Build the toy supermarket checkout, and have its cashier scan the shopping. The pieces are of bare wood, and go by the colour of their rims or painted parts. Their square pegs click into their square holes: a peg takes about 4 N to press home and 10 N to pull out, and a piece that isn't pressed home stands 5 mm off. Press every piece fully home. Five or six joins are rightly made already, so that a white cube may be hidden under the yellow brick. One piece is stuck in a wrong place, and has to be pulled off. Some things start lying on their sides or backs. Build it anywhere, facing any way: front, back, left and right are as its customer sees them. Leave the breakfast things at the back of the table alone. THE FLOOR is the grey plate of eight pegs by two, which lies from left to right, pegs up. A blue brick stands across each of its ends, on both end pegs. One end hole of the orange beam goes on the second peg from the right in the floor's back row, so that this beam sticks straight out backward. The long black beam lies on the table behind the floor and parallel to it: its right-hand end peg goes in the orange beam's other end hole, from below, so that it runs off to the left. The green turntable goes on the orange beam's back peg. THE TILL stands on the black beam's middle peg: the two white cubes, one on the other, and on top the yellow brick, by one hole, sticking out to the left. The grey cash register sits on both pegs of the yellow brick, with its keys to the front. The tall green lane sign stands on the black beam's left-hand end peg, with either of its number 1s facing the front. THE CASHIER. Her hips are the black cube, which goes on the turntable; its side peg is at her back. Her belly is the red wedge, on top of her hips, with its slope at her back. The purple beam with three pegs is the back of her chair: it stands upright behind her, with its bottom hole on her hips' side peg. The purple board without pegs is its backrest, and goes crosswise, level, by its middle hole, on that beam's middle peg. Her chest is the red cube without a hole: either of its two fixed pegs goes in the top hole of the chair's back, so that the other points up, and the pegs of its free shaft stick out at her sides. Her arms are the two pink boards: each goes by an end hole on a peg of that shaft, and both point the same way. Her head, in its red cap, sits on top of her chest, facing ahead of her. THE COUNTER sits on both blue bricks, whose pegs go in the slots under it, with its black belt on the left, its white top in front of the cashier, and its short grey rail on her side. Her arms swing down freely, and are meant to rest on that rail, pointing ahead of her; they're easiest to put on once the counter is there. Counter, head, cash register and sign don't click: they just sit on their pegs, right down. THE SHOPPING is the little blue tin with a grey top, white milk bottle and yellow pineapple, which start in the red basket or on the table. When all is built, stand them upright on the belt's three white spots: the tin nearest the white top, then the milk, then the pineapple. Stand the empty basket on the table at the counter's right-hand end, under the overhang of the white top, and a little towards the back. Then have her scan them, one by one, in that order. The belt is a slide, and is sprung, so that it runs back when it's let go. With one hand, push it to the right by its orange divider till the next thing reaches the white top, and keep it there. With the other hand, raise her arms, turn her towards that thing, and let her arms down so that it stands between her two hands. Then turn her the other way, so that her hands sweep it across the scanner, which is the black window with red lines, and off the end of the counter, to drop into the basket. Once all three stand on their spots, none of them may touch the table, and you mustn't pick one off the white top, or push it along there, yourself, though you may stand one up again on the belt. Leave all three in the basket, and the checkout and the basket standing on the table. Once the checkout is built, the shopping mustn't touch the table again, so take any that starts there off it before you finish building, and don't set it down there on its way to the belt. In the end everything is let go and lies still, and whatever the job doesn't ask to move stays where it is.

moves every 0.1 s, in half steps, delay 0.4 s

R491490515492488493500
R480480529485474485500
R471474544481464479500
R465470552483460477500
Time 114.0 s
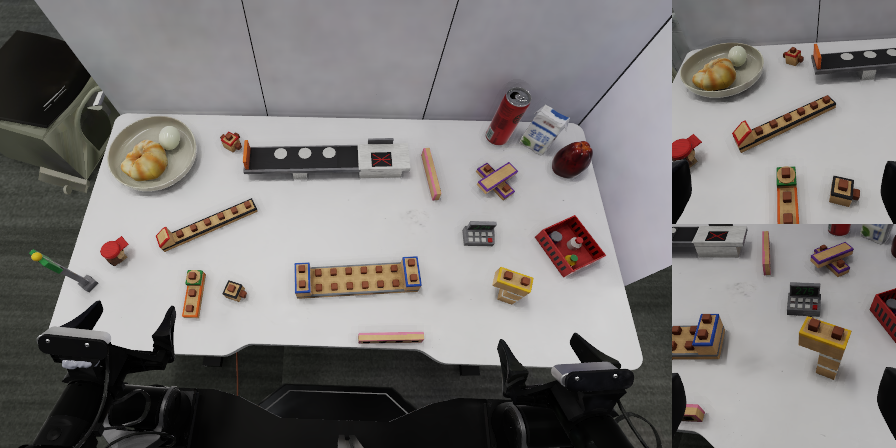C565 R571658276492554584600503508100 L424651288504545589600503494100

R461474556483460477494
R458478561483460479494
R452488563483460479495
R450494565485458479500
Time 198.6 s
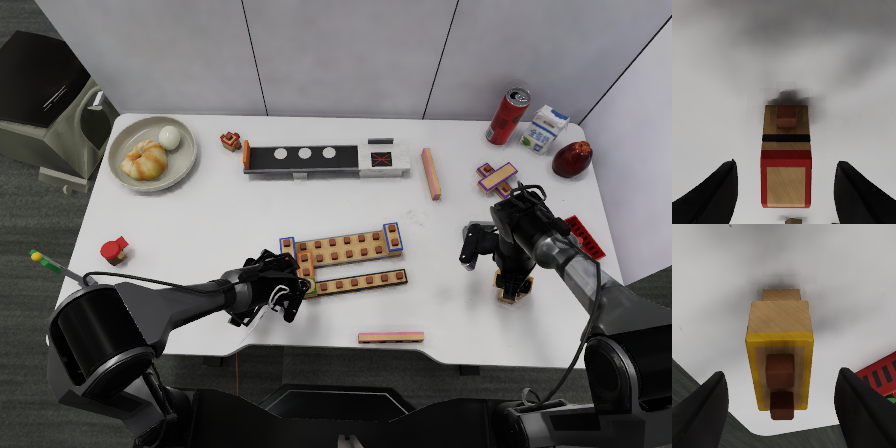C565 R582690309533594486537501593054 L450699307455587517467501406049

R512532497
R512530499
R510526499
R510524499
R508520500
R508518502
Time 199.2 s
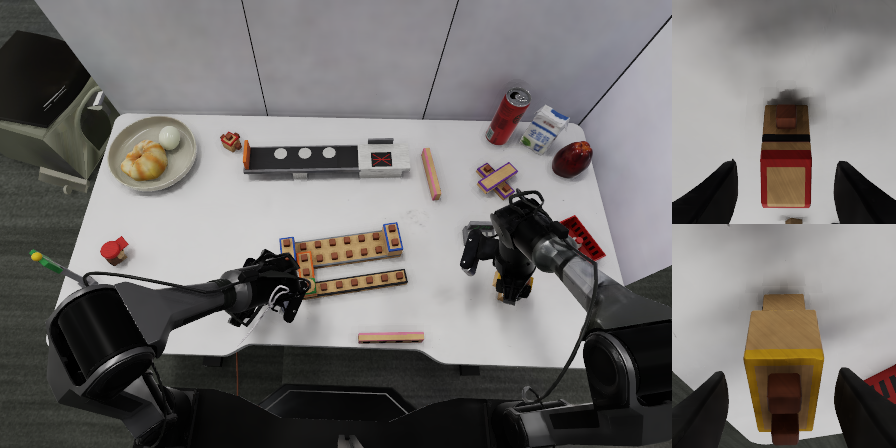C565 R584694308532594486536501593054 L450699307455587517467501406049

R508518502
R506514502
R506512500
R506512500
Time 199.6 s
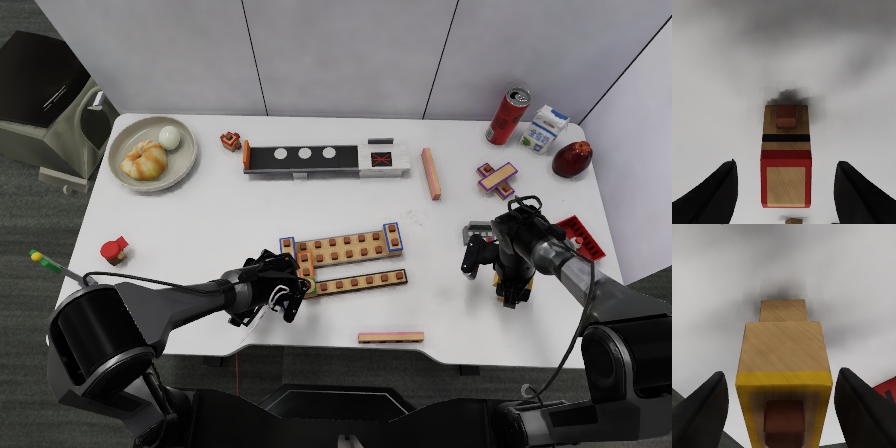C565 R585698308532594487536501593054 L450699307455587517467501406049

R506508500
R504504502
hold
hold
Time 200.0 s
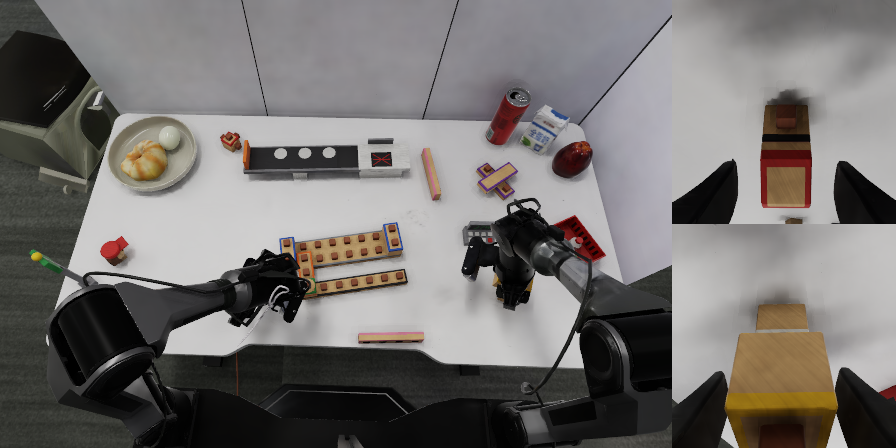C565 R586700308532594487536500593054 L450699307455587517467501406049

R502502500500500498460
R502500500500500498460
R500500500500500498460
R500500500500500500470
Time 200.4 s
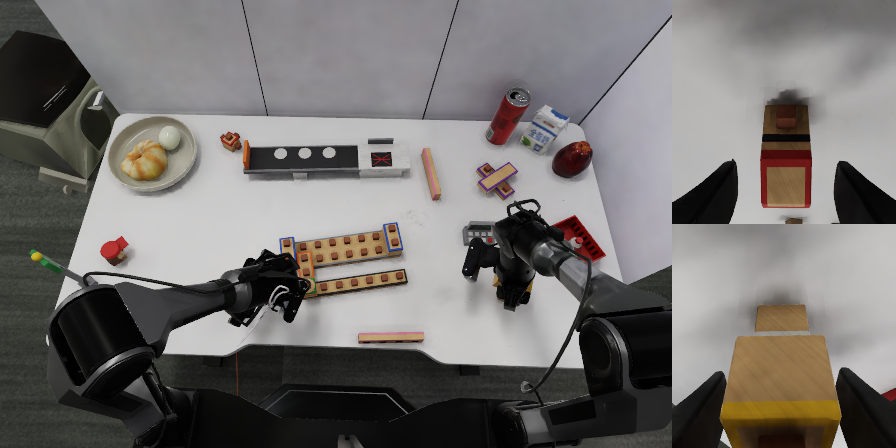C565 R586701308532594487536500593054 L450699307455587517467501406049

R500500500500500500470
R500500500500500500470
hold
hold
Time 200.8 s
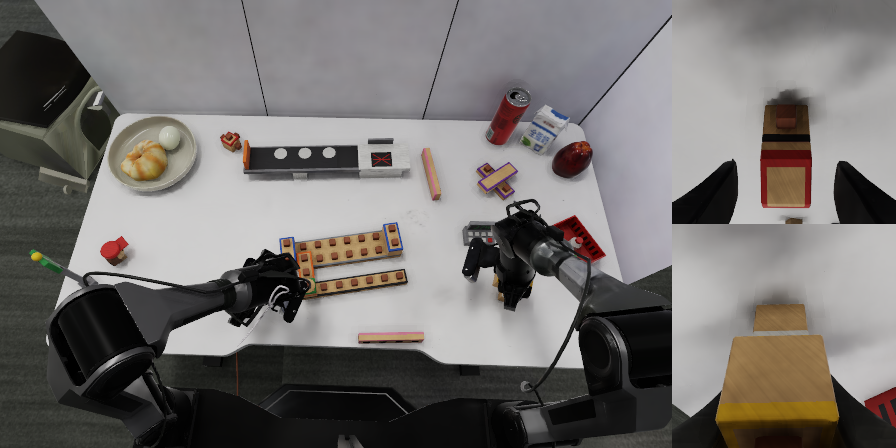C565 R587701308533594487537500593031 L450699307455587517467501406049

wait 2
R498478500
R496454500500498500490
R483450511508512502490
R469454524518528505490
R456464531525540509490
R450470531527544510490
R448472529525546511490
R445472525523546513490
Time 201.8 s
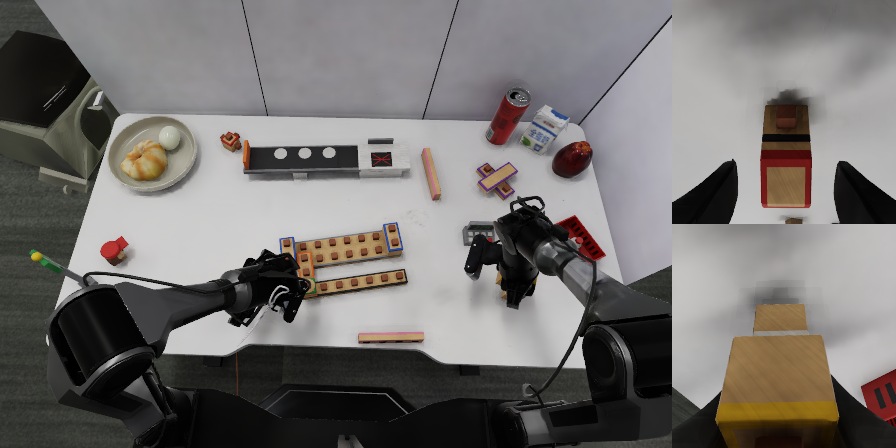C565 R586697308533593487539499592031 L450699307455587517467501406049

R445474523521548513490
R443476521519548515490
R443478519519548515490
R441478518517548515490
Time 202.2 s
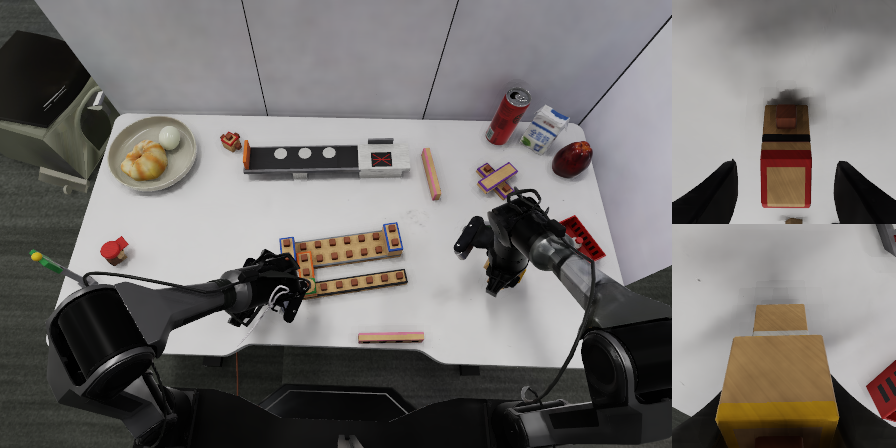C565 R579694313527596492560489579031 L450699307455587517467501406049

R441480518515550515490
R439480518515550517490
R439482514511550517490
R437484512509548517490
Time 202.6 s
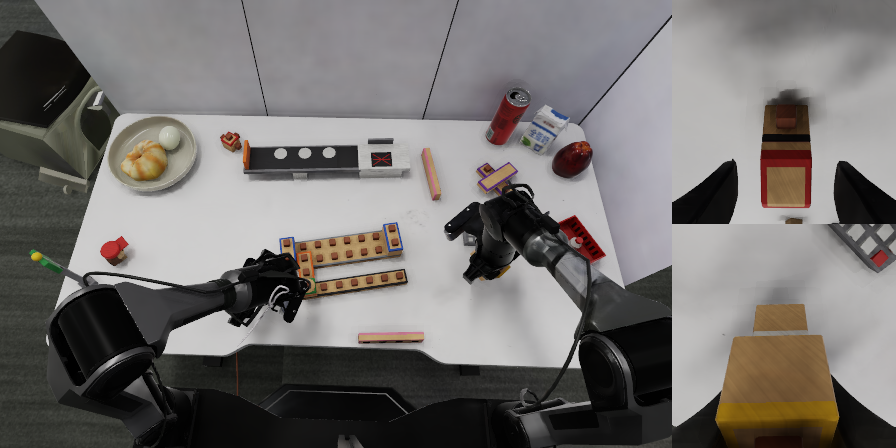C565 R572693315521598495577486562031 L450699307455587517467501406049

R437484512509548517490
R436486510507550518490
R436486510505550518490
R434486510505550520490
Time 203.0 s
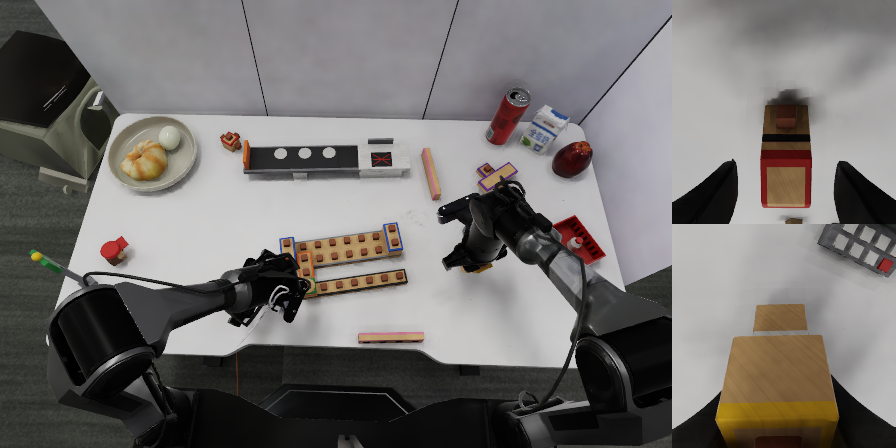C565 R563691318513599498593489535031 L450699307455587517467501406049

R434486508505550520490
R432486508503550520490
R432486506501548518490
R432486508501548520490
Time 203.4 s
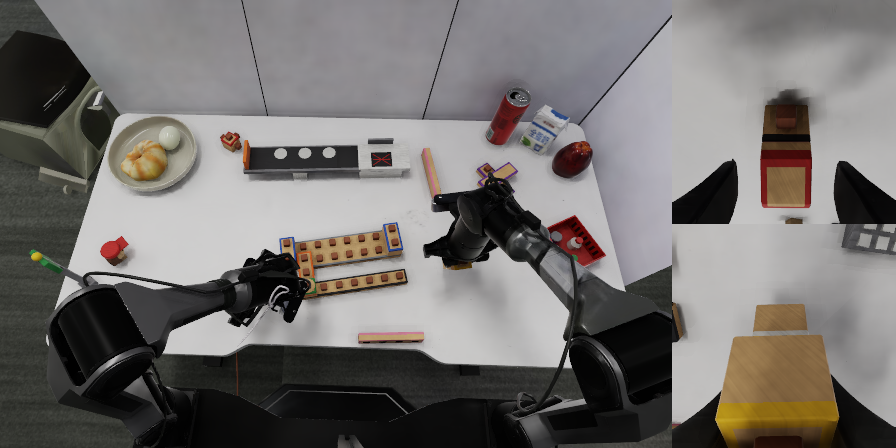C565 R554690319505600499600495507031 L450699307455587517467501406049

R432486506499548520490
R432486506499548520490
R432488504497550518490
R432488502497550518490
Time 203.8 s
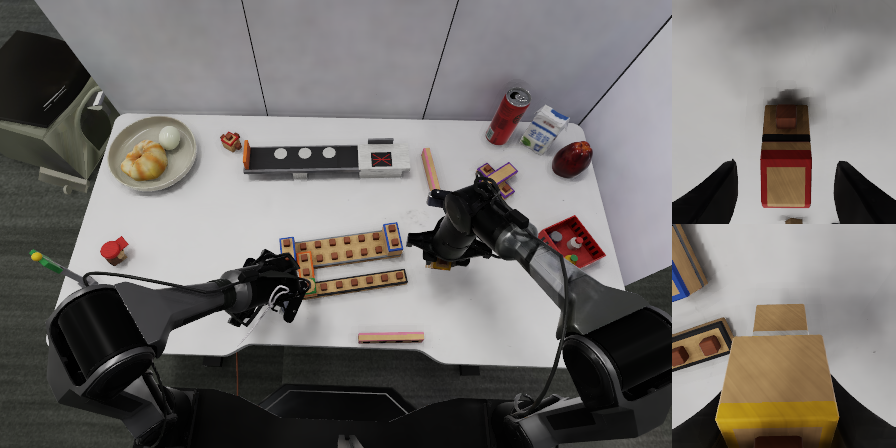C565 R546689318499600498599501483031 L450699307455587517467501406049

R432488502495548518490
R432488500493548520490
R432488500493548518490
R432490498491548519490
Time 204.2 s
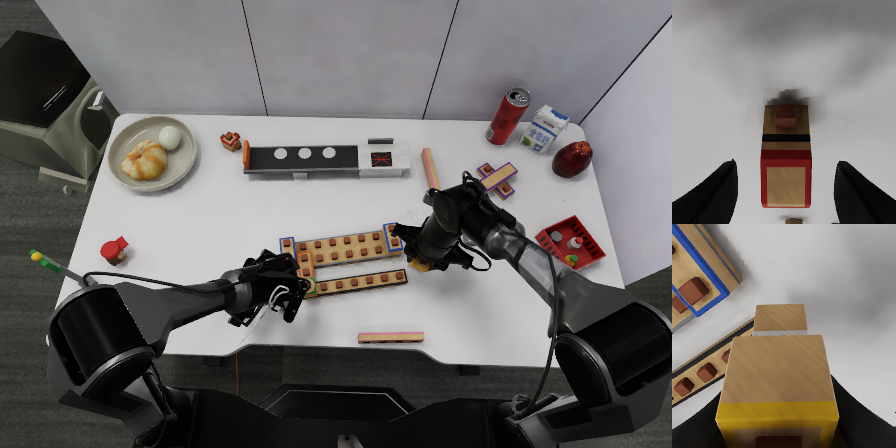C565 R537689318491600497590507457031 L450699307455587517467501406049

R432490498491548519490
R434492496489548519490
R436492496489548517490
R436494496487548517490
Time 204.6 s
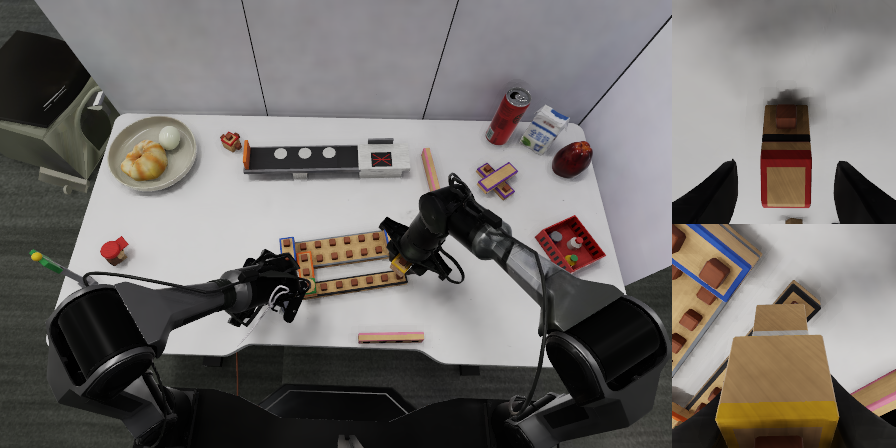C565 R528689317483599496574510433031 L450699307455587517467501406049

R452492499493532512490
R456492501493530512490
R458492501493528512490
R456494499493528512490
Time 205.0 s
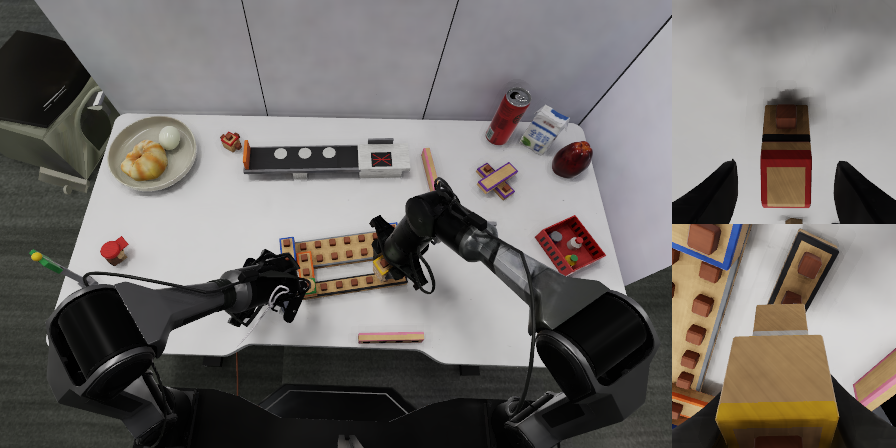C565 R518690316476597495549508413031 L450699307455587517467501406049

R464492500497520510490
R468492502496516508490
R472494500496516508490
R470496500494518508490
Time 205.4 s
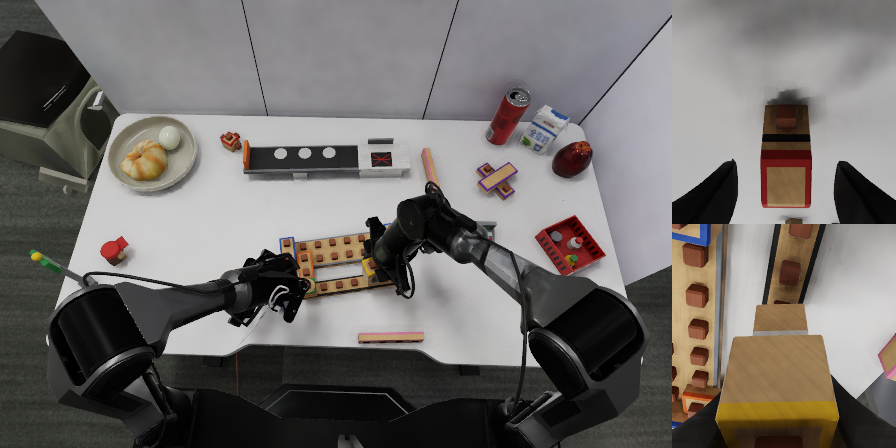C565 R513691315471596495533505406031 L450699307455587517467501406049

R470494500496518508490
R470496498494518508490
R474494498496514508490
R480494499498508506490
